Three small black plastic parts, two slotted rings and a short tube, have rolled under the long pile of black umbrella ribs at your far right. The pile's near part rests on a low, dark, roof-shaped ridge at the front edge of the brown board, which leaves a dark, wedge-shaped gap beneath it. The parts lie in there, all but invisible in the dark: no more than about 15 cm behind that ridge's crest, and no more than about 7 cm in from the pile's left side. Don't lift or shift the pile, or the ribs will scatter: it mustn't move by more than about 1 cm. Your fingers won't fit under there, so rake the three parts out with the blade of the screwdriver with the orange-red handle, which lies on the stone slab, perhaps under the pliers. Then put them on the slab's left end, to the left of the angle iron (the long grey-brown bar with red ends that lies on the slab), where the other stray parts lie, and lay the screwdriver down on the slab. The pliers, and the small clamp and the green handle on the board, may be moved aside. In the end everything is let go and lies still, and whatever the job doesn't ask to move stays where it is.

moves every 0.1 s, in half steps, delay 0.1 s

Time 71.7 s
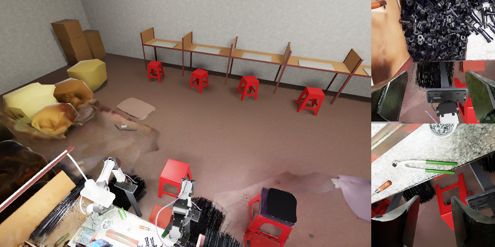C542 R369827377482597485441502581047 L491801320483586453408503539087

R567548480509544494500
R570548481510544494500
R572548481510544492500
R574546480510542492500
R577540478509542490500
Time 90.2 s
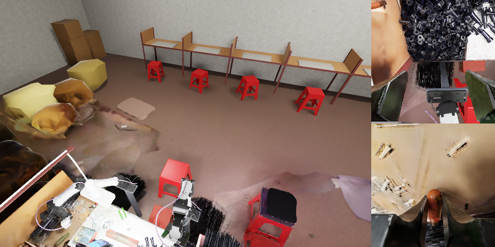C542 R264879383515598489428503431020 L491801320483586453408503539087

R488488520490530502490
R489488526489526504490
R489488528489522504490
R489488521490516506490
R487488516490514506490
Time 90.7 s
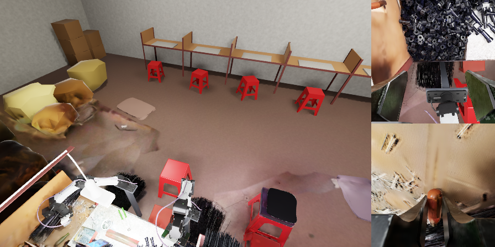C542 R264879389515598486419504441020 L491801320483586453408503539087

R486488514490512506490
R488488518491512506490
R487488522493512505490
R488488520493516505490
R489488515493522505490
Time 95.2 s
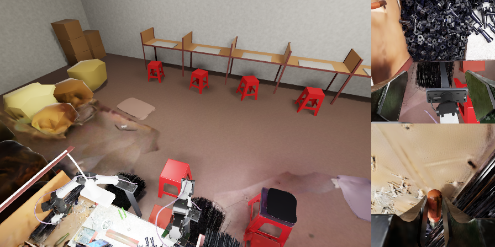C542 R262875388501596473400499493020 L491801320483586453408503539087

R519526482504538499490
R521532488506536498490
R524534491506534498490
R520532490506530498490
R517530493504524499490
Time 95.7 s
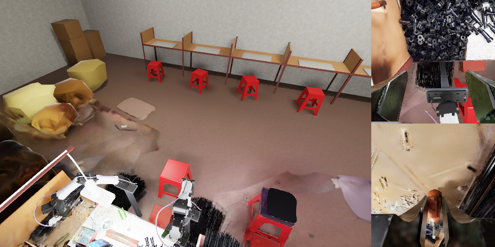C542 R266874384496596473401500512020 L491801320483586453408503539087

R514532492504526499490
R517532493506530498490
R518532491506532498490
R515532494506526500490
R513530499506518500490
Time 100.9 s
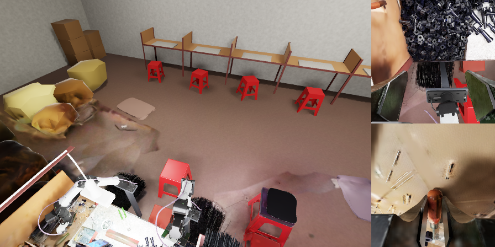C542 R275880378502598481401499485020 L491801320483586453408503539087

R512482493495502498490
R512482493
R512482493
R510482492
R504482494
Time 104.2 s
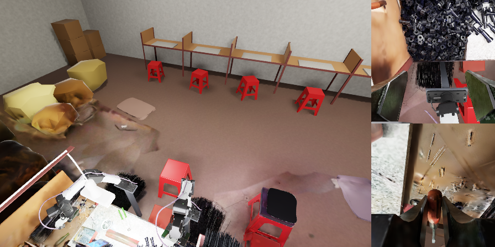C542 R289860380498598480402501517020 L491801320483586453408503539087

R522504502500536504490
R521504498500528504490
R516504496500524504490
R512506497500522504490
R513510499500522504490
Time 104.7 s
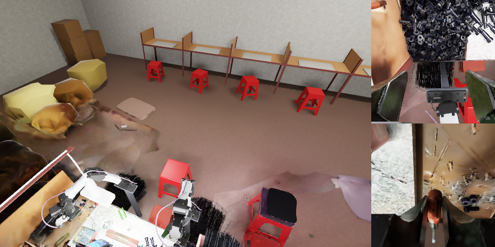C542 R293859380494598482406501533020 L491801320483586453408503539087

R515508500500522504490
R514506499500520504490
R507508497500516504490
R502510495500512504490
R499514496500508504490
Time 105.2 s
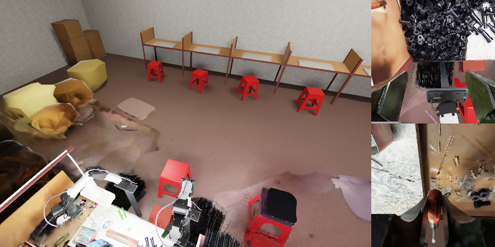C542 R297858381493598482409501542020 L491801320483586453408503539087

R499514496500504504490
R499514496
R499514496
R499510496
R497506497
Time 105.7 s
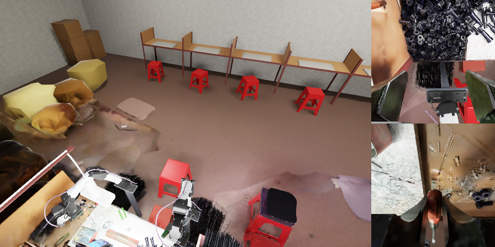C542 R297859381492598483410500543020 L491801320483586453408503539087

R497500497
hold
hold
hold
hold
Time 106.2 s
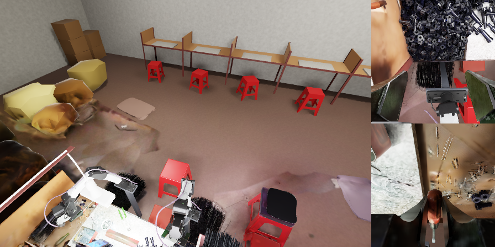C542 R296859380490598482410499544020 L491801320483586453408503539087

hold
R522506496502504499490
R543512490504508499490
R564516483504514499490
R569516478502516499490
R558520479500518500490
R545524483498520501490
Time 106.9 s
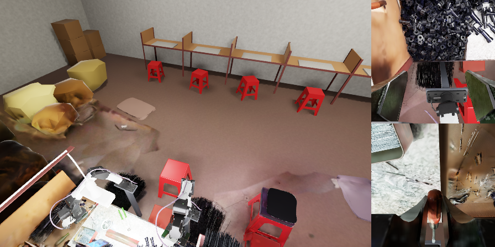C542 R309862378491599485412499547020 L491801320483586453408503539087

R529522486498518501490
R515526490499514503490
R505524491499510503490
R502524493499508503490
R500520494
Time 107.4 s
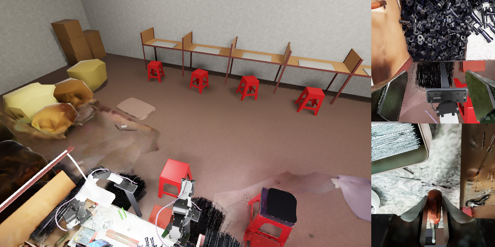C542 R314867376490599486415499553020 L491801320483586453408503539087

R498520494
R497522497
R497526499
R498528501
R498528501
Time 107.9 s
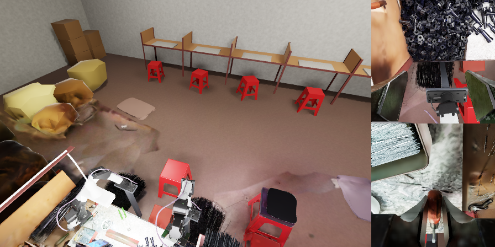C542 R314869376489598485416499554020 L491801320483586453408503539087

R498524501
R497520499
R498520501
R499518503
R499520503
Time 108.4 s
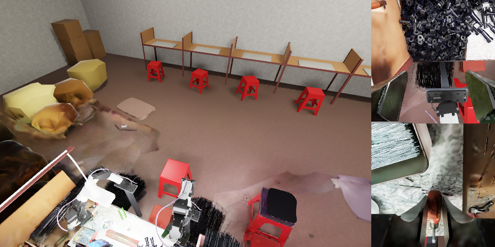C542 R314870375488598484416499554020 L491801320483586453408503539087

R501520502
R501518504
R501518504
R501514504
R501508502
hold
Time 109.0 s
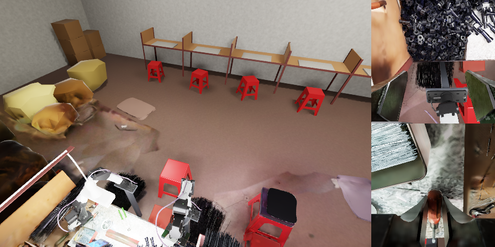C542 R314872376489598486416498554020 L491801320483586453408503539087

hold
hold
R500500500500500500519
R500500500500500500519
R500500500500500500517
hold
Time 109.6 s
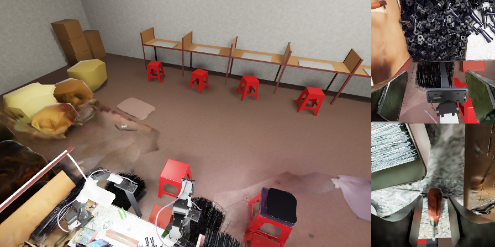C542 R314872376489598486416498554038 L491801320483586453408503539087

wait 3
R500474500
R500448500
R490430506498494501523
R482416515496488501523
R466430539494478500514
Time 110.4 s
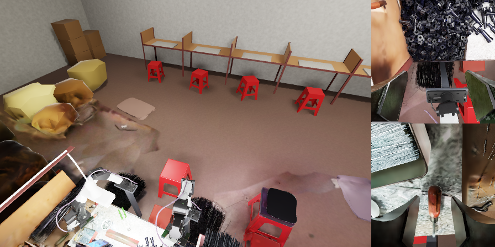C542 R313868375489598486415498553060 L491801320483586453408503539087

R453440557492468501500
R440450566487460501500
R446460566485454500500
R454472563487448499500
R459480561485446500500
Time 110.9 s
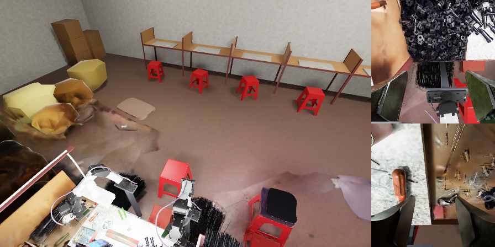C542 R299864387489598481408498539060 L491801320483586453408503539087

R458484557485444500500
R457486555482444498500
R456490552481444501500
R459496548482446498500
R477498530486456497500
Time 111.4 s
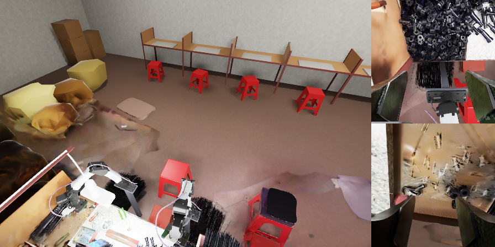C542 R287865399494596472401498515060 L491801320483586453408503539087

R483504524487460494500
R485504517487464494500
R481502518485468495500
R483498517488474496500
R487496511488476496500
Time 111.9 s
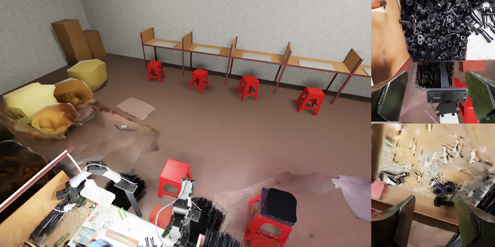C542 R281868406499595469400498498060 L491801320483586453408503539087

R491494506490478495500
R493494505490482495500
R495494509489484494500
R497494508489486494500
R496494506489486494500
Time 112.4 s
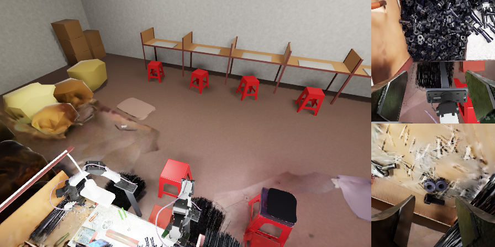C542 R278869408501594467401497489060 L491801320483586453408503539087

R500494504491488493500
R504492500491490493500
R507490497491492493500
R509488496491494493500
R509488496493496492500
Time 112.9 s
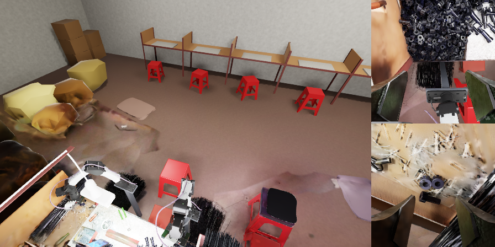C542 R277870409502594466401497485060 L491801320483586453408503539087

R509488496493496492500
R509488496493496492500
R507490497493498494500
R507494497496498495500
R506498498
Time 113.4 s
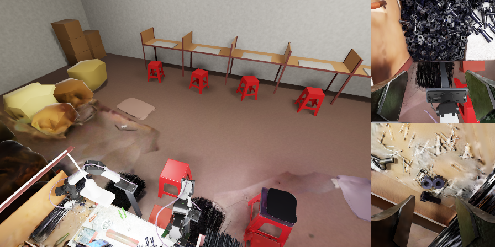C542 R278869409505593464401499484060 L491801320483586453408503539087

hold
hold
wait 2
R501514497500498500500
R504526494500496500500
R505534491501494502500
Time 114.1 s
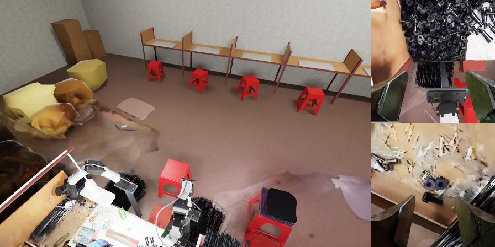C542 R278869409507593463401501483060 L491801320483586453408503539087

R505534491499494503500
R502534493
R500532494
R497530493
R500530494
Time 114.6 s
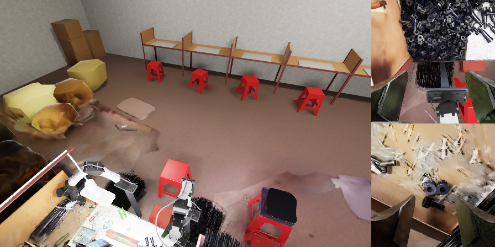C542 R279874409508593464402501482060 L491801320483586453408503539087

R500530494
R500530496
R500524496
R500518496
R500514496
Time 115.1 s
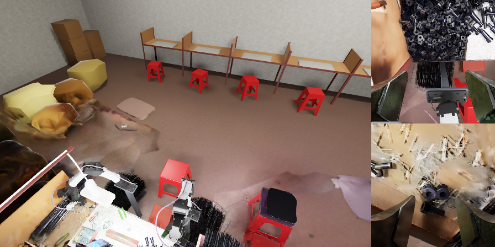C542 R278876409508593463402501482060 L491801320483586453408503539087

R502514495
R502514495
R502510495
R500504494
R500502496
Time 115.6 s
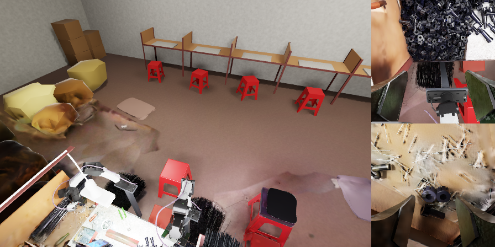C542 R278878408507593463402500482060 L491801320483586453408503539087

R501500497
R502500499
hold
hold
R502500499500500500460
R502500499502500499460
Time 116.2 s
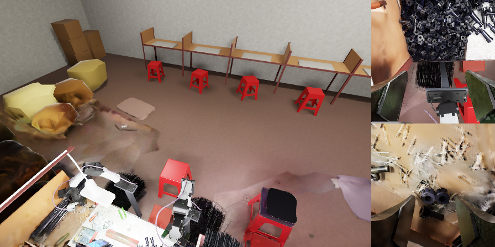C542 R278878408506593463402499481045 L491801320483586453408503539087

R500500500500500500460
R500500500502500499465
R501500502502500499465
R501500502502500499465
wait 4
R501474502
R501446502
R514424497
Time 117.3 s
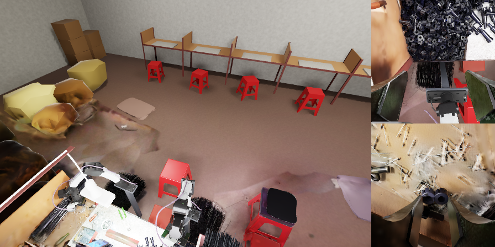C542 R279878408507593463402500481036 L491801320483586453408503539087

R523404493
R551406487
R566412483
R581430481
R594450487503506497490
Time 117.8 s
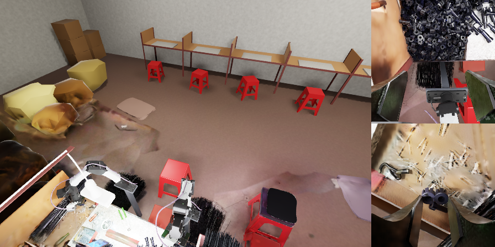C542 R286866403507592462403498477036 L491801320483586453408503539087

R594462489505508496490
R588464489504510499490
R585466486503510501490
R578468487501510504490
R573474484500512506490
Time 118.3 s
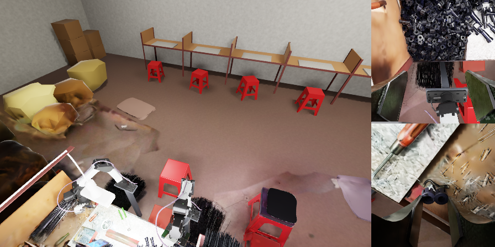C542 R307863398513592464403503475036 L491801320483586453408503539087

R570478481501512508490
R565480479500514511490
R561480476500514511490
R560480477498514511490
R559480475498514511490
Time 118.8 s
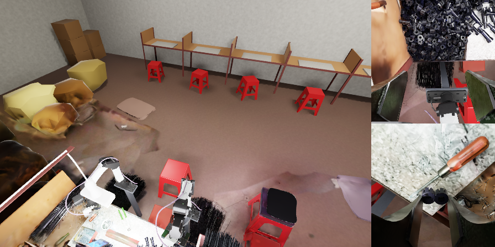C542 R325862393514593466404505474036 L491801320483586453408503539087

R559480475498516511490
R560480472495516510490
R558482473495518510490
R558482473495518510490
R559482469494518511490
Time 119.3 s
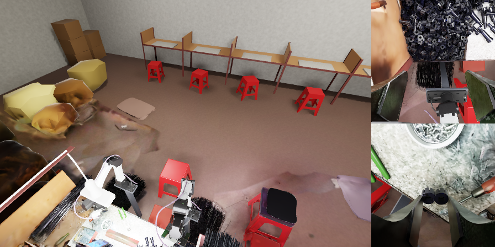C542 R343862389514594468404505473036 L491801320483586453408503539087

R558482467494518511490
R558482467491518510490
R557480465491520510490
R556480463491520510490
R559480460490520508490
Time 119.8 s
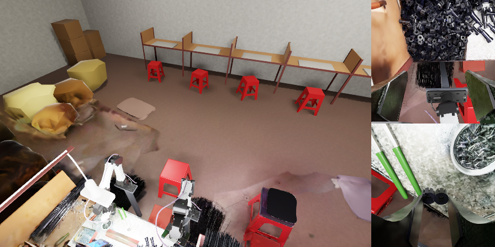C542 R360862385512595470404504472036 L491801320483586453408503539087

R560480455488518509490
R559480447488518507490
R560478440486518508490
R563476437485520506490
R563476437485518506490
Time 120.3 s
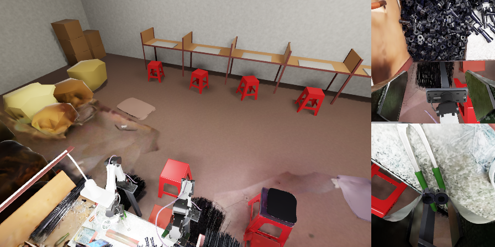C542 R377863381511595471404503472036 L491801320483586453408503539087

R566476438485518506490
R568476437485518506490
R568476439485518506490
R568476439484516504490
R569476441484516504490
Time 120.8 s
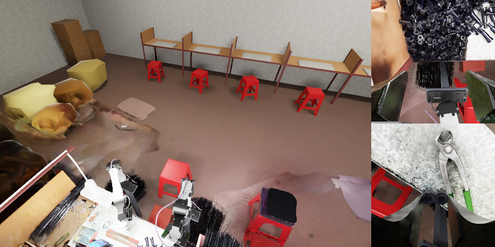C542 R393863375510595471404502473036 L491801320483586453408503539087

R569476441486516503490
R572478442486516503490
R571478446489516504490
R569480452491514506490
R568482454491514506490
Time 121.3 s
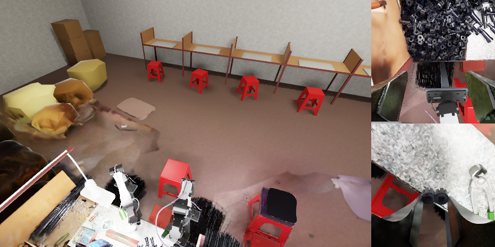C542 R411862367510594468404502473036 L491801320483586453408503539087

R565484457492514507490
R564484460494514507490
R566484459494514507490
R564484460494514507490
R563486463494514507490
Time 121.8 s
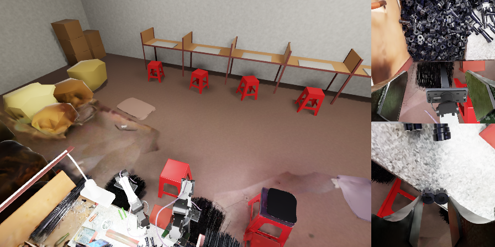C542 R429862360511594467403502474036 L491801320483586453408503539087

R563488464495512509490
R562488465495512509490
R557496465495512509490
R548502468495512510490
R528504474497512510490
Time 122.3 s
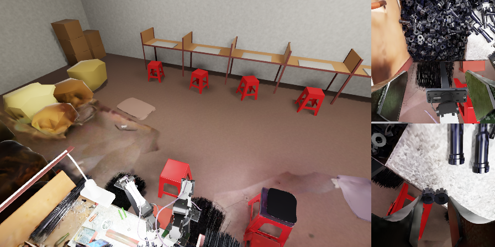C542 R446862354511593466403502474036 L491801320483586453408503539087

R513510478497512510490
R502514482497512510490
R501514480495510509490
R501510480493510509490
R499508481492510507490
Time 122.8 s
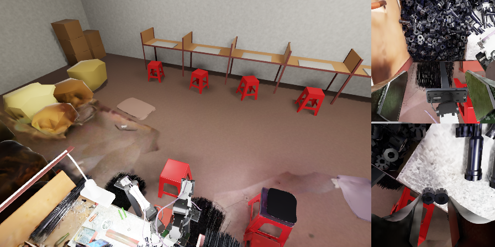C542 R451867353509594468403501475036 L491801320483586453408503539087

R496504480491510506490
R494504479491508506490
R495508476491508506490
R497512475491508506490
R496510474491508504490
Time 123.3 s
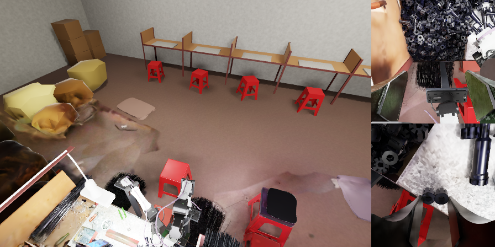C542 R451870353508595469403500476036 L491801320483586453408503539087

R498500473489508504490
R498490473488508503490
R498490473488508503490
R497490475488508503490
R497490475488508503490
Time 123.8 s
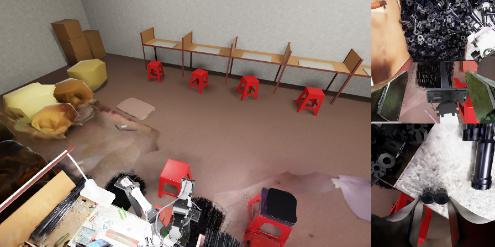C542 R451871353507595469403500476036 L491801320483586453408503539087

R498492477490508502490
R500494483492506501490
R498498490496504500490
R498500494
hold
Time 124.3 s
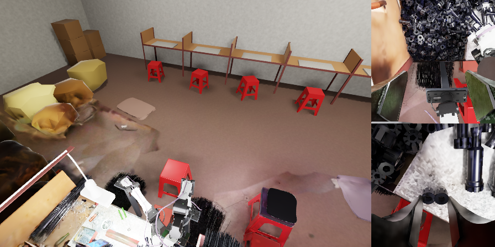C542 R451870350505593465402498479036 L491801320483586453408503539087

hold
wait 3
R499502503
R499510503
R500518504
R500516504
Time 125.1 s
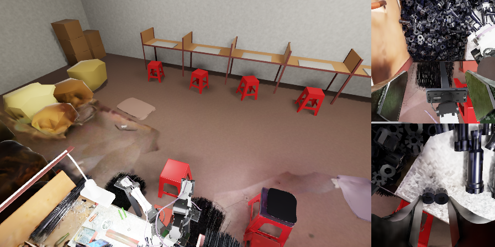C542 R451871350505593464402498479036 L491801320483586453408503539087

R499510503
R499506503501500502515
R497506503501500502515
R497506503501500502514
R497506503
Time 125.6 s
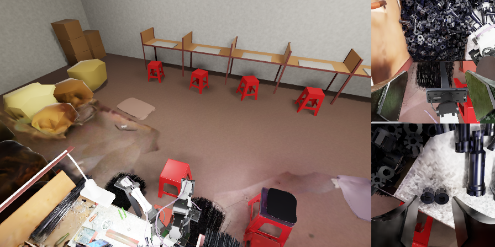C542 R451872350505593464402498479050 L491801320483586453408503539087

R496502501
hold
hold
R500468500
R500438500
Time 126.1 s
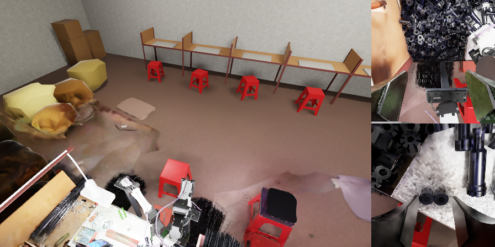C542 R451873350505593465402497479050 L491801320483586453408503539087

R500410500
R495400504
R464426523507500506500
R432456540513502512500
R405480554516504513500
